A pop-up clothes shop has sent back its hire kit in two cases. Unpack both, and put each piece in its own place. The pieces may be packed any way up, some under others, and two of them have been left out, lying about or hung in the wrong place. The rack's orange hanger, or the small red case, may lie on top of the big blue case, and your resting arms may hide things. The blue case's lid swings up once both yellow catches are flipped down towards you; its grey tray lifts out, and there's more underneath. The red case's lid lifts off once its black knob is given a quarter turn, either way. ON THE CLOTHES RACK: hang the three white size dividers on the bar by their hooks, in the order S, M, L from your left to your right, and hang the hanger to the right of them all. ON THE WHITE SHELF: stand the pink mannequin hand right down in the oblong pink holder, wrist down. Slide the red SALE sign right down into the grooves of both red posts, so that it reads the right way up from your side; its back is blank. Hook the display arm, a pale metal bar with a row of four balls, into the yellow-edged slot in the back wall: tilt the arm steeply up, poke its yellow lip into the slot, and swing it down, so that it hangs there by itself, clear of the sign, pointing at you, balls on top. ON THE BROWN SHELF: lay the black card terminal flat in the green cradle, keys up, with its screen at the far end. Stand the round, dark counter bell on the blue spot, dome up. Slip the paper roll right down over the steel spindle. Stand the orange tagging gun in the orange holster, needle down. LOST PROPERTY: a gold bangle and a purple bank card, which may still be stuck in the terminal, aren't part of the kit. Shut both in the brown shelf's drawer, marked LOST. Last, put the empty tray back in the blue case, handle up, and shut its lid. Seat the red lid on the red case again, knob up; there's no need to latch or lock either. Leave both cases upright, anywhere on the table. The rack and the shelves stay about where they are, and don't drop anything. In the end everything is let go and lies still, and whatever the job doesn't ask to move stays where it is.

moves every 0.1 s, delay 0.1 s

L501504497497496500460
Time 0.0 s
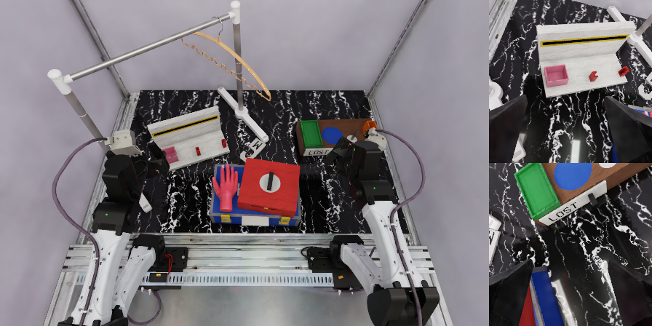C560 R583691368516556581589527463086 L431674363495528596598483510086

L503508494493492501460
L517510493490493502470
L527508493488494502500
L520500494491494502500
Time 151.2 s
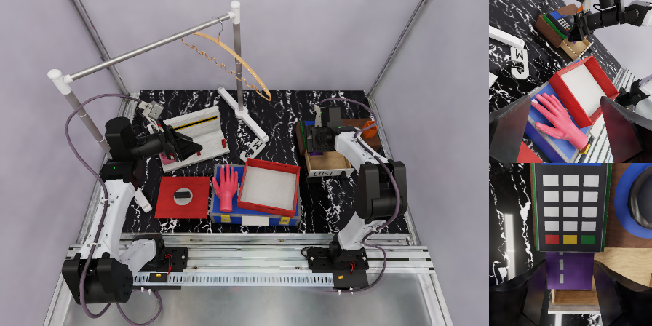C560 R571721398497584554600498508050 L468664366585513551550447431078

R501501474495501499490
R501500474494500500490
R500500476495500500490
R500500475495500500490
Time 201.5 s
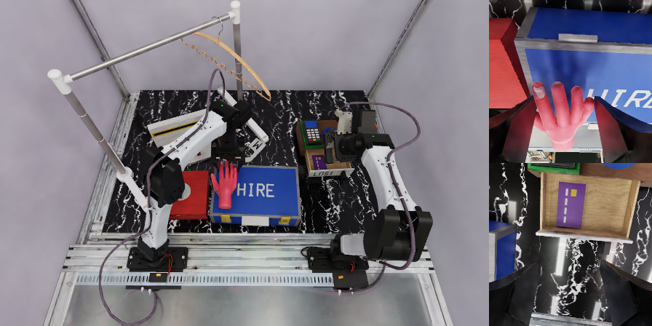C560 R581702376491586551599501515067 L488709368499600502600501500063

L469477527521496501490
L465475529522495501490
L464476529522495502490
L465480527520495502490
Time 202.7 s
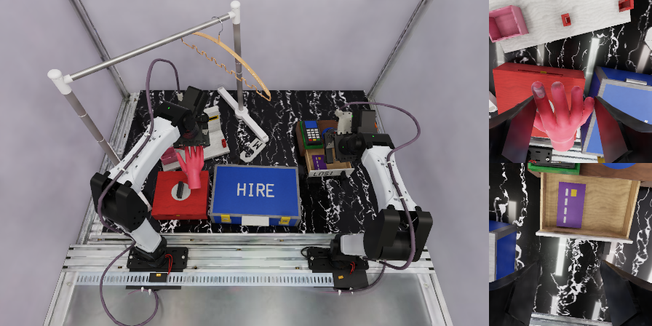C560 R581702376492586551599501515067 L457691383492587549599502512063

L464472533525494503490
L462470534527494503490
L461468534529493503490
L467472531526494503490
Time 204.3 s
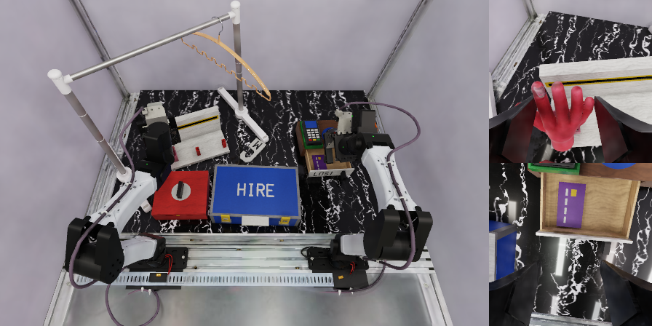C560 R581702376492586551599501515067 L430685397470520593595505529063

L494479504525495499490
L496485504518496499490
L497487503514497498490
L498490501511498498490
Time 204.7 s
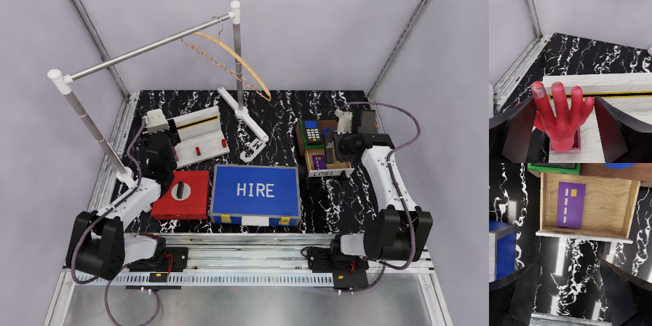C560 R581702376492586551599501515067 L429684398467505594594503533063

L498493500508498498490
L498497500507498498490
L498499501506498498490
L498500500505499499490
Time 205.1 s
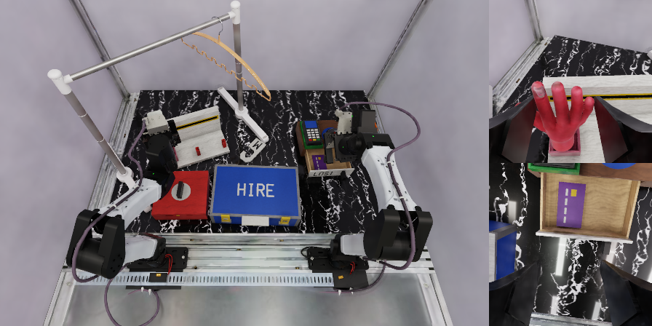C560 R581702376492586551599501515067 L429685398467505594594503533063

L498497501506499498490
L498493501507499498490
L498491501507499498490
L499491501507499498490
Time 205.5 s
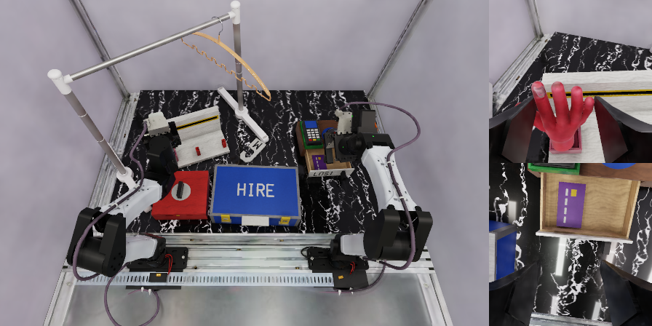C560 R581702376492586551599501515067 L429687397467505594594504533063

L499492501507499498490
L498491501507499498490
L499491501507499498490
L499490501506499498490
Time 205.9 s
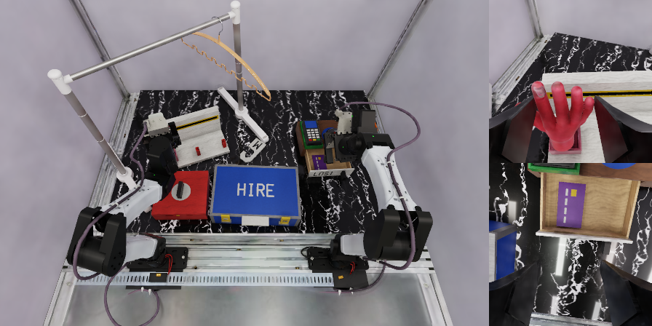C560 R581702376492586551599501515067 L429687397467504594594503533063

L499491501505499498490
L499494501503499499490
L499497500
hold
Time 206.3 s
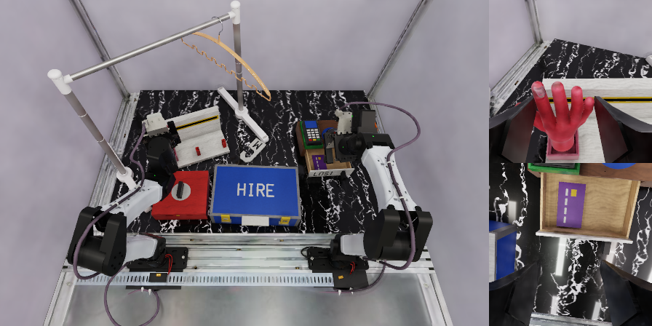C560 R581702376492586551599501515067 L429685398466500594594500534063

hold
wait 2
L500504500501501501490
L500507500503501502490
L500507500503501502490
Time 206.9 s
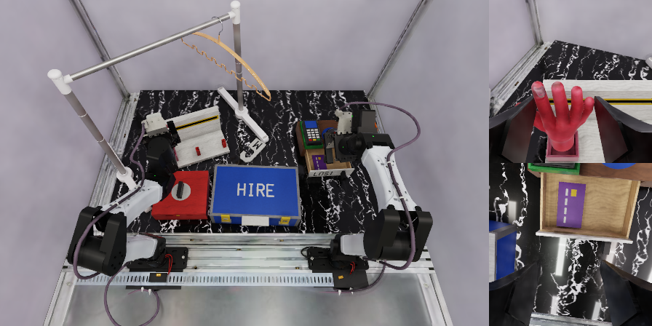C560 R581702376492586551599501515067 L428685397466499594594500534063

L500505501504502502490
L500499502506502502490
L500496501505502501490
L502496502504502501490
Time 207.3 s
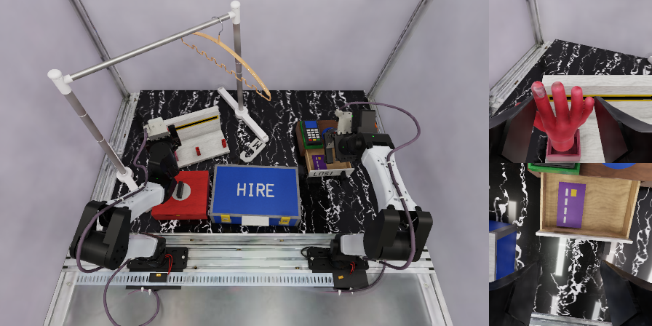C560 R581702376492586551599501515067 L428689397466497594594501534063

L502494501503502501490
L502495501502502501490
L502497501
L502499501
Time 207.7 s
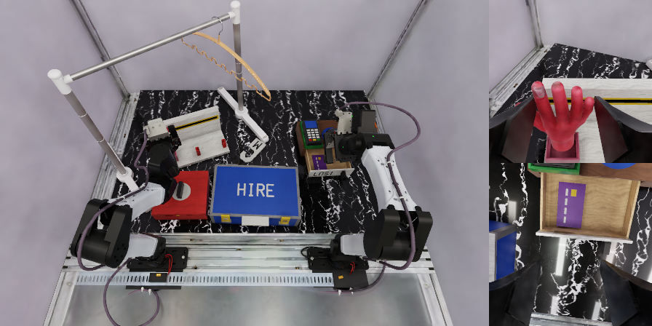C560 R581702376492586551599501515067 L428687397466495594594500534063

L502499501
hold
hold
hold
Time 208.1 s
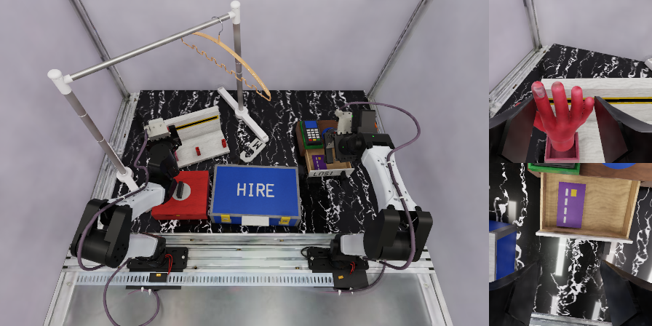C560 R581702376492586551599501515067 L429687398468495595595501532063

hold
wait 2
L498501500
L498502500
L498504500
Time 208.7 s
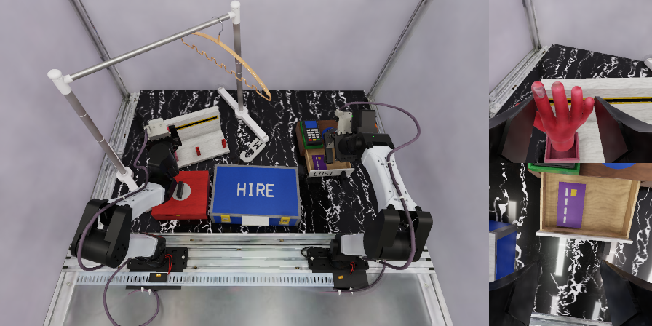C560 R581702376492586551599501515067 L428687398468495594595501532063

L499505500
L500506500
L501507500
L501507500
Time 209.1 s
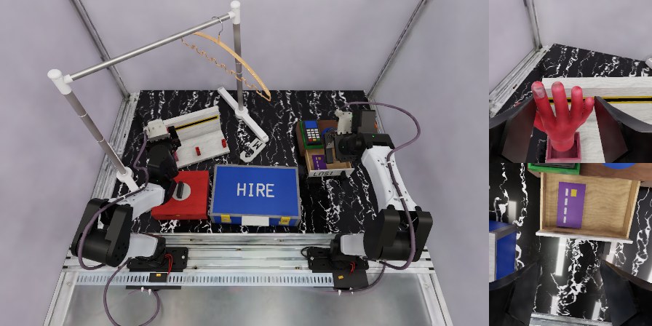C560 R581702376492586551599501515067 L428689397468495594595501532063

L501507501
L501505501
L501505501
L501505501
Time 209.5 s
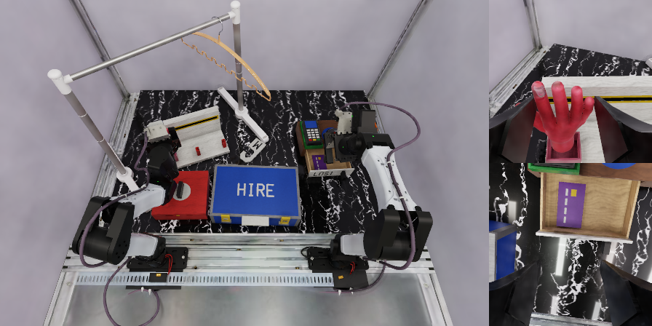C560 R581702376492586551599501515067 L428689397468493594595501532063

L501505501
L501505501
L501505501
L501505501
L501505500
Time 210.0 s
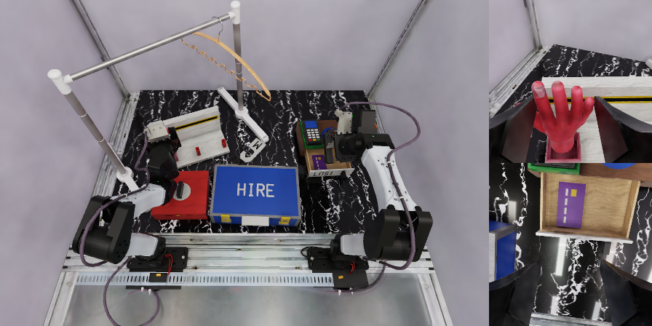C560 R581702376492586551599501515067 L428689397468493594595500532063

L501505500
L501504500
L500504500
L500504500
L500504500
L500504500
L500504500
L500504500
L500504500
L500504500
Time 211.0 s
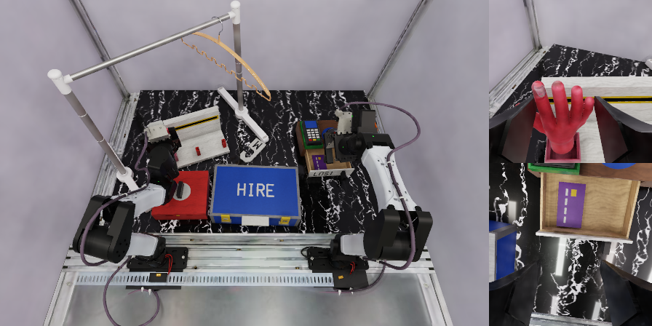C560 R581702376492586551599501515067 L428690398468494594595500532063

hold
L500493499
L500489499504500500490
L499489499504500500490
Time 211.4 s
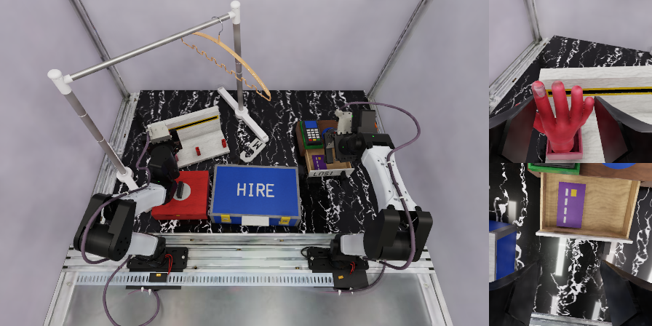C560 R581702376492586551599501515067 L428693398468498595595503532063

L499489499504500500490
L499489499504500500490
L500490500504500500490
L500493500503500500490
L500497499503500500490
L501501499503500500490
